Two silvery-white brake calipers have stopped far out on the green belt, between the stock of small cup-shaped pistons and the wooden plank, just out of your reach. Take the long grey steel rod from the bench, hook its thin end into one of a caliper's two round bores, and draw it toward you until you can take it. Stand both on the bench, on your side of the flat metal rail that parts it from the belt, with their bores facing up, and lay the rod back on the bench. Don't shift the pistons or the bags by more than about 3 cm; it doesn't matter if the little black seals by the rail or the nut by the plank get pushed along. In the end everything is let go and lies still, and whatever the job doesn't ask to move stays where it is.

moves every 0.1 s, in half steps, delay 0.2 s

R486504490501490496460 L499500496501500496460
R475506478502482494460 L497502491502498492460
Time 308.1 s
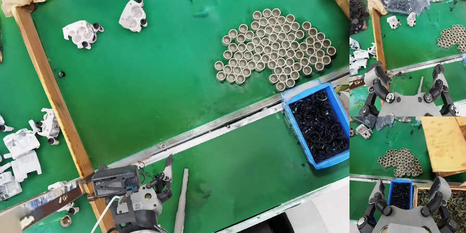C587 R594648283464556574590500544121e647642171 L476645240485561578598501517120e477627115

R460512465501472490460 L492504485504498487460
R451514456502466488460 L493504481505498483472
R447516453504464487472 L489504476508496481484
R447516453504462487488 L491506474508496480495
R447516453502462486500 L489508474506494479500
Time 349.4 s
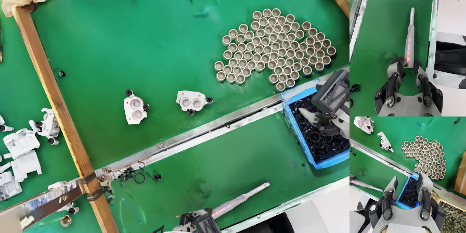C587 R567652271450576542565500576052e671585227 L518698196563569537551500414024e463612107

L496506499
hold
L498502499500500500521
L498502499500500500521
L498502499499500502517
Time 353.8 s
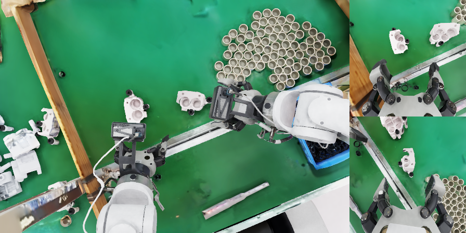C587 R520682272429569514521501598101e630603235 L475682251502577564600500497102e471625132

R490508497 L489506522500494500500
R492508498499498502500 L491506516
R492506498 L493504515500496500500
R494506498 L492504512
R494506498 L494504513500498500500
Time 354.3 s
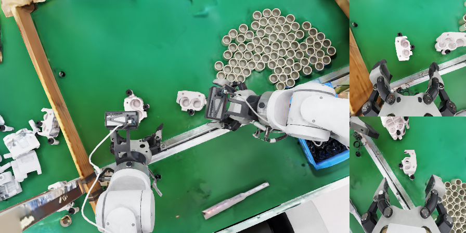C587 R518684272429569513520502598101e627604234 L472684257498577564600500503102e473626138

R494506498 L494506513500496500500
R494506498 L497504511
R497504497 L498502508
R499502498
hold
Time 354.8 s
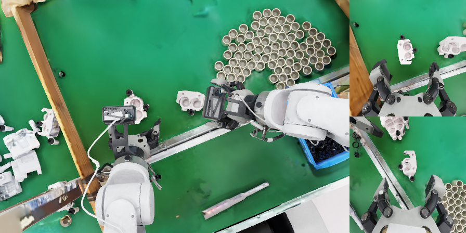C587 R517685272429569513520502598101e625605234 L470685259496577563600500506102e474626141

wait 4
R484518499500498500500 L500516515
R468534501 L498534529
R466538502 L499540531
R472534504 L496534526498500501500
R478528504501500498500 L498526522
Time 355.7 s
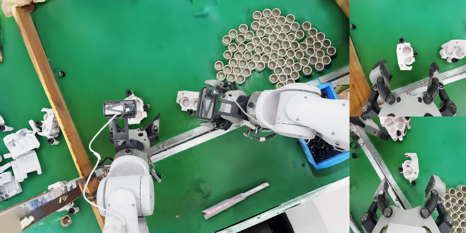C587 R512689272428569512518502598101e620607232 L470689263496577564600500505102e476626145

R482522503 L499520518
R484516504 L498518514
R489514503 L499514510
R489512501 L499512510
R491512502 L499512510
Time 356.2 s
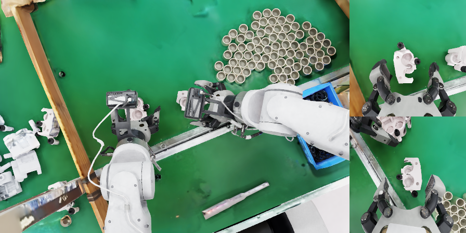C587 R507695273429569512518501598102e609609228 L469695268496578563600501505102e479626152

R489510501 L498512508
R491512502 L498510508
R494508500 L500506506
R498504499501500498460 L501502502500502500460
R500500500500500500460 L500502500500502500460
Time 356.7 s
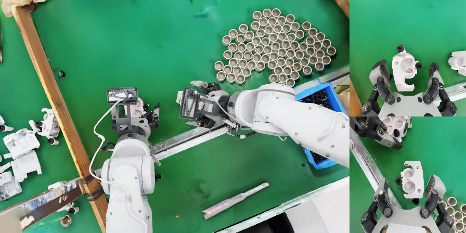C587 R505698273429569512518501598102e604611226 L469698270496578563600501505102e480626155

R500500500500500500460 L498502499500500500460
R499500502502500501460 L496500499500500500460
R499500502500500500460 L498500499498500499460
R500500500500500500460 L498502499498500499460
hold
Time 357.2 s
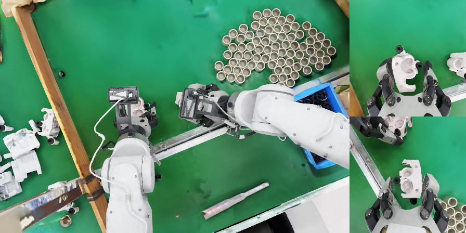C587 R505698273429569512518501598078e603611225 L469698271496578563600501504074e480626156

hold
hold
hold
R504482501 L504478495
R505462497 L507456492
R513440485 L520436477
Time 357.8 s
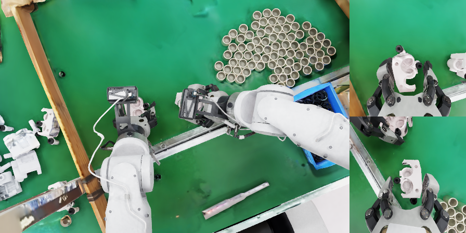C587 R505698273429570512518501598078e605610226 L469698270497578562600501504074e480626155

R521430473 L534430458
R532452462 L546460445
R536474457 L548484445
R539490455 L543496446
R539494455 L541496446
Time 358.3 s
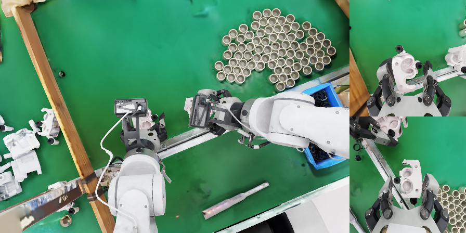C587 R511687267429570513519500598078e621607233 L477687261497578562600501505074e477627143

R541496454 L544496444
R539498453e555512491 L544498444
R541500454e554512487 L546498445
R540498451 L546496445
R539496455 L545498447
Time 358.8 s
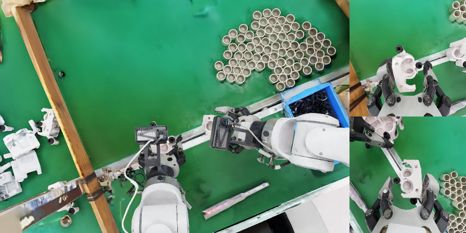C587 R522686256430570513518500598078e635607233 L488687247496578562600501505074e477629130

R539498453 L544498444
R541502454 L544498442
R539502455 L545498447
R533510460 L541506454
R526514468 L533512460
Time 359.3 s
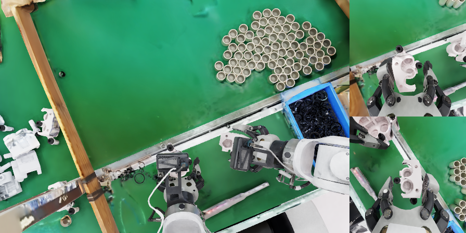C587 R533687245429570513518500598078e647607230 L499687232496578562600501505074e479629118

R522514475 L527514466
R516510480 L520510475
R511506484 L516506482
R508508488 L512506487
R505508491e507512490 L511506491
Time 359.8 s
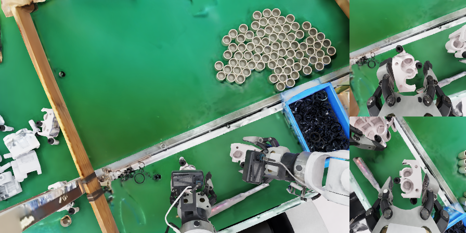C587 R539690239429570513518501598078e653608228 L506691224497578562600501504074e481628111

R504506493e507510490 L509504492
R504504495 L509506492
R502504494 L508506494
R502504494 L509506492
R502504494 L506502495
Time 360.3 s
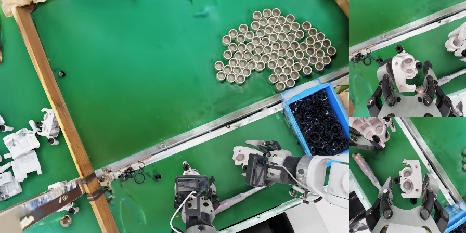C587 R541692237429570512518501598078e654610226 L508693221497578562600501504074e482628109

hold
L501496502
L501496504
L501496502
hold
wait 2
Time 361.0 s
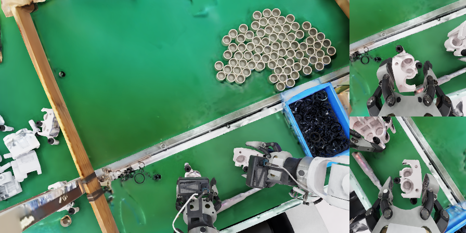C587 R541693236429570512518501598078e654610226 L509694220497578562600501504074e482628109

hold
R500506500 L500508500
R500512500 L499514502
R500518500 L500518500
R499518498 L501516498502500501490
R497516497 L500516500
R499516496 L501518498
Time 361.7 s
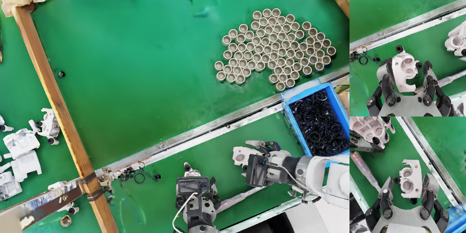C587 R541695236429569513518500598078e654611225 L509696220496578563600501505074e483628109

R499512496 L502512499
R499506498 L502506499
hold
hold
hold
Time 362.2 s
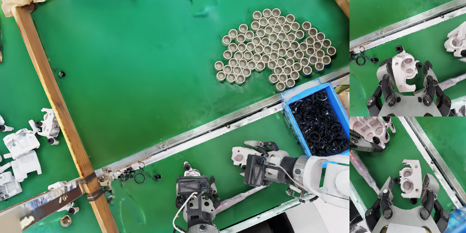C587 R541698236429569513518501598078e653612225 L509698220496577563600501505074e484629109

hold
R501500498500500500516 L500500500500500500517
R500500500500500500516 L500500500500500500517
R500500500500500500513 L500500500500500500514
hold
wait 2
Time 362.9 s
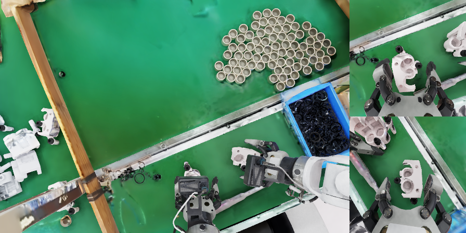C587 R541698236429569513518501598093e653612225 L509698220496577563600501505090e484628108

hold
R518484497 L500482485
R533468493 L501464469
R548444494 L499440454
R555428491 L499424448
R543414494 L499410460
R530408498 L500406473
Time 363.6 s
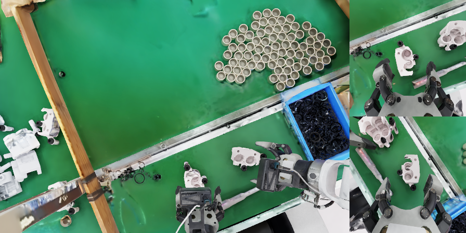C587 R548689234429569512518501598093e661607224 L510689214496577563600501505090e481625103

R516420503 L498422487
R511442503e529484486 L498442491
R508472500e516496488 L496472493
R502492499 L497492497
L494502498
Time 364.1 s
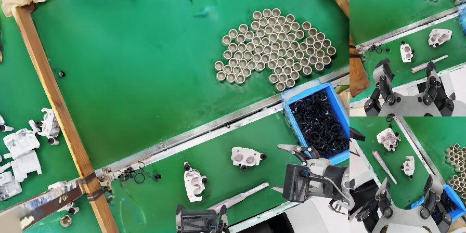C587 R554671234429569513518500598093e671598222 L510670208497577564600501504090e475619099

L496502499
L496502499
L496502499
L496502499
hold
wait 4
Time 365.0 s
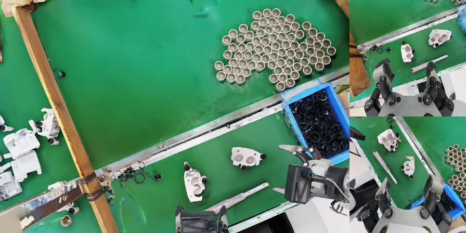C587 R554671234429569513518501598093e672598222 L510670208496577564600501505090e475618099

hold
hold
hold
hold
hold
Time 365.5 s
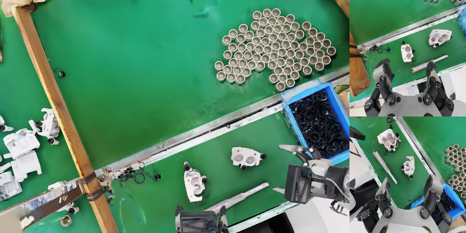C587 R554671234429569513518501598093e672598222 L510670208496577564600501505090e475618099

hold
hold
hold
hold
hold
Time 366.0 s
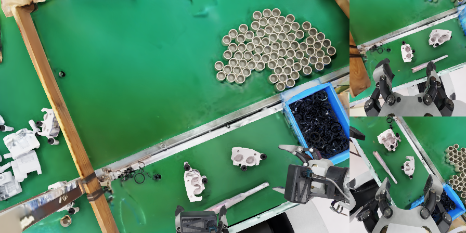C587 R554671234429569513518501598093e672598222 L510670208496577564600501505090e475618099

done
